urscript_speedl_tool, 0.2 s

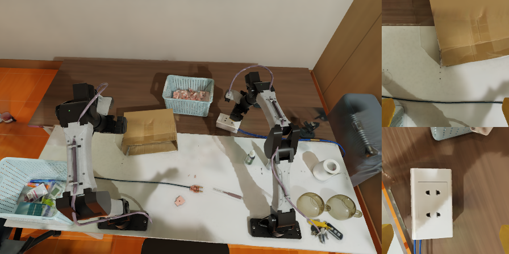R 231 865 710, -33 89 31, 40 -16 90, 93. L -302 688 477, 3 89 45, 100 -1 -5, 94. Camera 993, 1 82 57, 100 -1 0

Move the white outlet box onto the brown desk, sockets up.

speedl(in_tool([0.000, -0.001, 0.005, 0.00, 0.00, 0.00]), a=5) # right
rq_move(0) # right
speedl(in_tool([0.000, 0.000, 0.000, 0.00, 0.00, 0.00]), a=5) # left
rq_move(0) # left
